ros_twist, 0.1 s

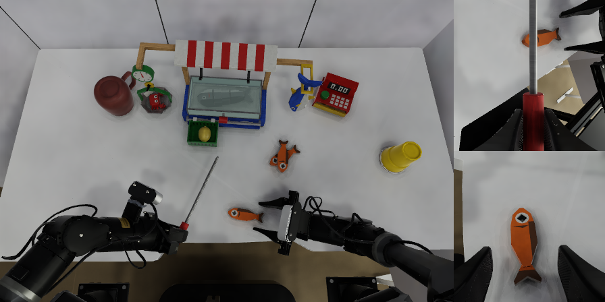R 193 -85 38, 23 82 -53, 97 -26 1, 54. L 154 100 127, 2 -63 -77, -38 -72 58, 16. Camera 127 2 757, 31 -1 -95, -2 -100 0

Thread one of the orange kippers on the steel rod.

right_twist: {linear: {x: 0.016, y: -0.001, z: -0.003}, angular: {x: 0.07, y: 0.02, z: 0.13}}
right_gripper: {position: 0.054}
left_twist: {linear: {x: -0.023, y: -0.006, z: 0.001}, angular: {x: -0.02, y: 0.09, z: 0.12}}
left_gripper: {position: 0.000}
